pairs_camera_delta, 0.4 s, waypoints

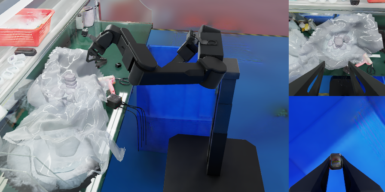R 144 -46 2522, -19 63 75, 75 -40 52, 30. L -261 -188 1598, -64 58 51, 12 -57 81, 61. Camera 1107, 0 -83 -56

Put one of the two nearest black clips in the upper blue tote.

R: position x=+19 y=+42 z=+53 rotation rx=+1.3 ry=+2.5 rz=+5.2 grip=-5 | L: position x=+0 y=+0 z=+0 rotation rx=+0.0 ry=+0.1 rz=+0.0 grip=+1
